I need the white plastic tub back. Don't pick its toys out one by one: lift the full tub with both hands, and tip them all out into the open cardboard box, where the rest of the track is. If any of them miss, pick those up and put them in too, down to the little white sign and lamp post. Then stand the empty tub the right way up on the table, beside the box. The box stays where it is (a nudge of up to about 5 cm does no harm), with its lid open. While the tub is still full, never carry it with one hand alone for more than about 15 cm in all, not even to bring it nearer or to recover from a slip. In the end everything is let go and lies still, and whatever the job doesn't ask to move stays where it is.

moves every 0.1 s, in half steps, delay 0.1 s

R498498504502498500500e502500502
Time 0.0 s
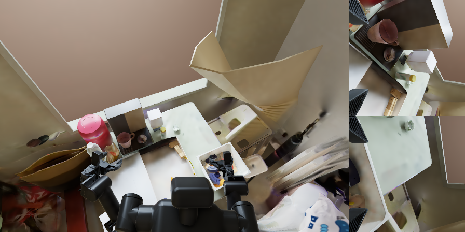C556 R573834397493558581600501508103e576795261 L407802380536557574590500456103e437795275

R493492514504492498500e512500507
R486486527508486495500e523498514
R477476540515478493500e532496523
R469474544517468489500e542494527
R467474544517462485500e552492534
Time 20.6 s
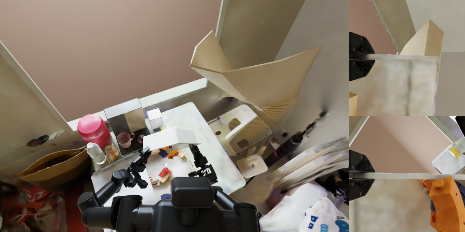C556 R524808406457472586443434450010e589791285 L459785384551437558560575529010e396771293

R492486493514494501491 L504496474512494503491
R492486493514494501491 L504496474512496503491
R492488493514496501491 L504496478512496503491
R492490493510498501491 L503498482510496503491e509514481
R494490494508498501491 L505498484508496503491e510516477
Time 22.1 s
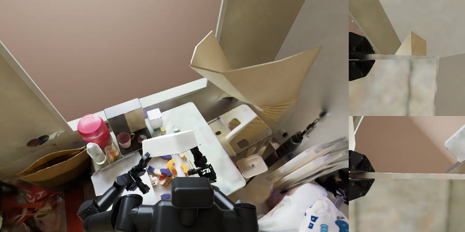C556 R523801404455453576450443435010e582792289 L461781373550428548554569547010e399775284

R492492493508496499491 L503498488506498502491e509510485
R492494493506496498491 L503500488506498502491e511512483
R492494493506498500491 L503502488504496502491
R492494493506498500491 L505500488504498502491
R494492494506498500491 L505500488506498502491
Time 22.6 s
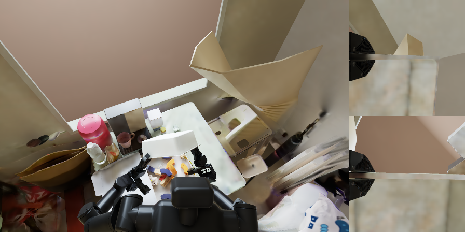C556 R523800403454449573451446431010e581792291 L461780371551427545553568551010e400776282

R494492494506498498491 L503500492
R494496496 L502502496
R494496496 L502502498e507506492
R494498496 L502502498e507506492
R494498496 L502504496
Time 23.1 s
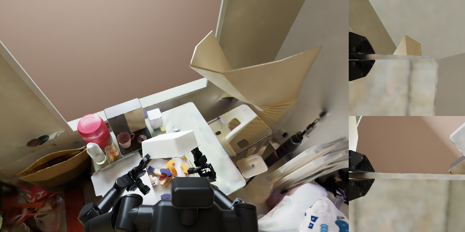C556 R523799403454447572451447430010e581792292 L461780370551426544552567553010e400776281

R494498496
R494498496
R494498496
R494498496
R494498496
R494498496
R506498496496498498491 L512500505494500498491
R518500499488498495491 L523500512486500495491
R524500496486496493491 L527500510484500495491
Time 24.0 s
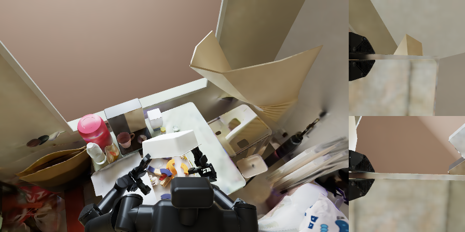C556 R524800404454450573451446432010e583792291 L463780371550427546552568551010e401777280

R515500493492496495491 L518502503490500497491
R513500493494498496491 L518502505490500497491
R518504495488500495491 L523504510486500497491e515512483
R525502494486498495491 L527502510484500495491e517514481
R523500494486496495491 L525504510484500495491
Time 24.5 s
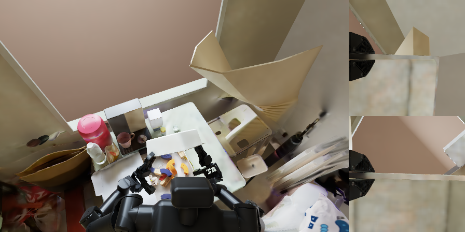C556 R530801404452461578449440438010e595789288 L468779374547431554555571543010e403778278

R519498493490498495491 L521502508486500495491
R519498493490498495491 L523502510486500495491
R523502494486498495491 L525504512484502495491
R523498494486498495491 L527502510484502495491
R523498492486498495491 L527502510486502495491
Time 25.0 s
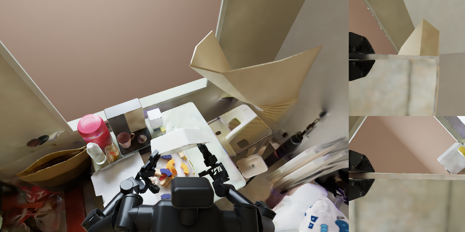C556 R537801405450473582446435446010e606783285 L474779377544436563559574533010e405780275

R519500493488498495491 L523504508488500497491
R519500493488498495491 L523504510486500497491
R521500492486498495491 L525504512484502495491
R523496490486498495491 L525504512482502495491
R521496490486498495491 L525502510482502495491
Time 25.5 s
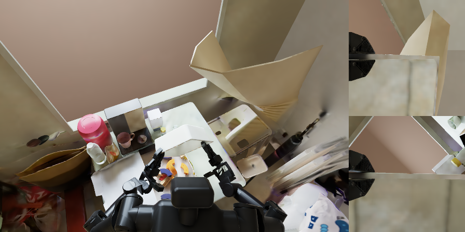C556 R544802404450487585443431456010e616776282 L480780381542443571562575523010e407782273

R515496491490498495491 L519502507488502497491
R515496491490500495491 L521504508488502497491
R521500492486500495491 L525506512484502497491
R523498490484500495491 L527506512482502495491
R521496490486500495491 L525504512482502495491
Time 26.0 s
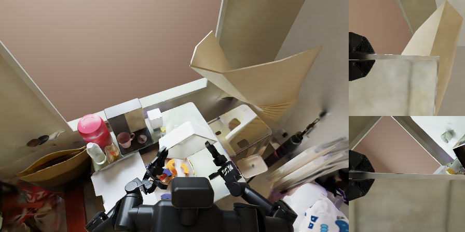C556 R551803403451500587439428466010e624768281 L485780384541452577566575512010e409783272

R513494491490498497491 L519504507488502497491
R513496491490498497491 L519504507488502497491
R517498491486500497491 L523506512484504497491
R519496489484500495491 L525504512484504497491
R521494490484500495491 L525504512484504497491
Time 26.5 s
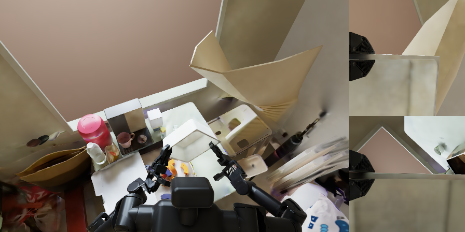C556 R557804402453514587436427477010e630760279 L490781387541461582568573500010e411784271

R513492493492500497491 L519502507488502497491
R511494493492500497491 L519502507488502497491
R517498491486502497491 L523508512484504497491
R519494489484502497491 L525506512484504497491
R521492490484500497491 L525502512484504497491
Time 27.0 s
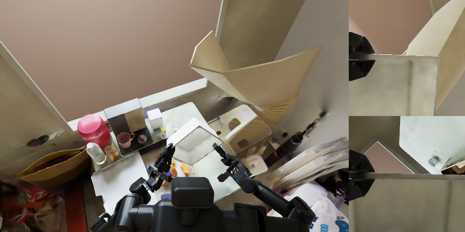C556 R564805400456527586433426489010e634751279 L496783390543471586570570488010e414786270

R511492493492498497491 L517502507490504497491
R510492495492500497491 L517502507490504497491
R517500489486502499491 L523508512484504499491
R521494490484502497491 L527506512482504497491
R519494489484502497491 L525506512482504497491
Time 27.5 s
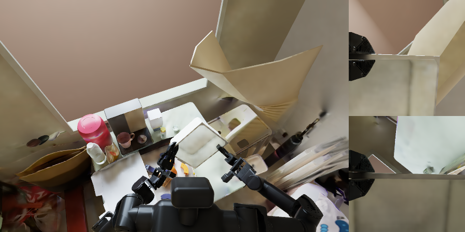C556 R570806398459539582432427501010e637744278 L501784393545482588571566477010e416787271

R508492495492500499491 L516502507490504497491e503504510
R508494495492502499491 L516504507492504499491e503504512
R515502489488504499491 L523510510486504499491
R519500489486502497491 L527510512484504499491
R519500489484502497491 L525510512484506497491
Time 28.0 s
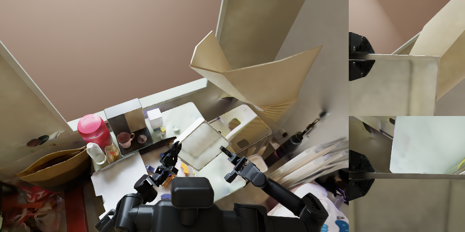C556 R575807395463550578430429513010e639738278 L506787396548493588572561466010e419789273

R508496495492500499491 L517506507490504499491
R509498493492502499491 L517506507490504499491
R515504489486502501491 L523514508486504499491
R515502489486502501491 L525514510484506499491
R515502491486504499491 L523512510484506499491
